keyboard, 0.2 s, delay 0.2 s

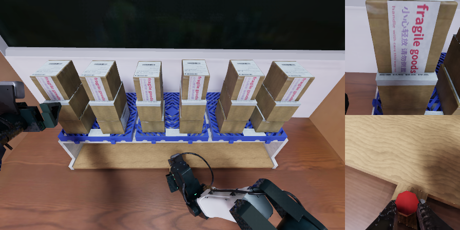R 6 667 331, -29 62 73, 92 -1 39, 19. L -392 314 363, 2 24 97, 100 -1 -2, 96. Camera 713, 0 70 71, 100 0 0

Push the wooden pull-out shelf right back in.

R> w5 x15
